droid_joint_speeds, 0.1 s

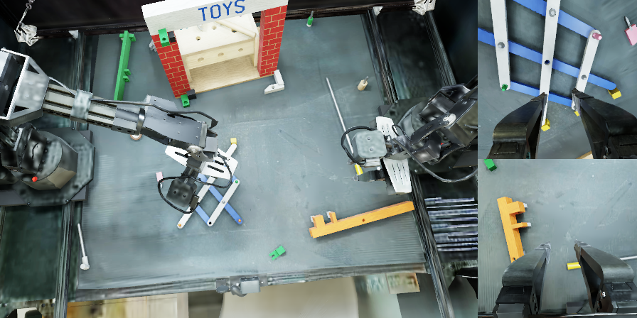R joints 40 -34 55 -26 48 54, -105 -241 133, 0 50 -87, 100 1 0, 28. L joints -9 16 13 2 64 107, -48 80 60, 4 5 -100, 45 89 6, 28. Camera -290 14 818, 32 -2 -95, -8 -100 -1

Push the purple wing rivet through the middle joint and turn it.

[0.00, 0.00, 0.00, 0.00, 0.00, 0.00, 0.53, -0.02, 0.03, -0.04, 0.11, 0.14, -0.75, 0.51]
